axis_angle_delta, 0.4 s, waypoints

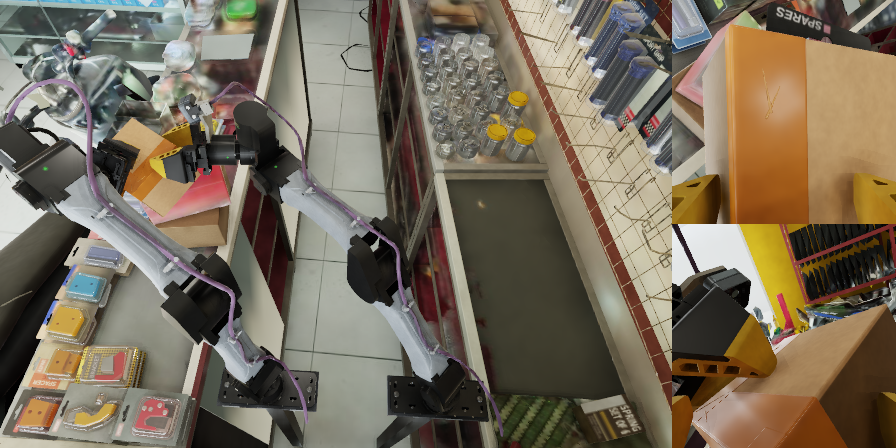R 329 378 373, -14 99 8, 93 16 -33, 87. L 284 441 356, 76 2 -65, 60 -41 68, 61. Camera -178 43 926, 55 1 -83, 5 -100 2

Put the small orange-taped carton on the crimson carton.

right position: 0.2 2.6 -2.1; rotation: 0.24 -0.10 -0.97 4.2; gripper: 8.6
left position: 8.3 -2.5 1.4; rotation: -0.04 -0.47 -0.88 16.5; gripper: 6.0
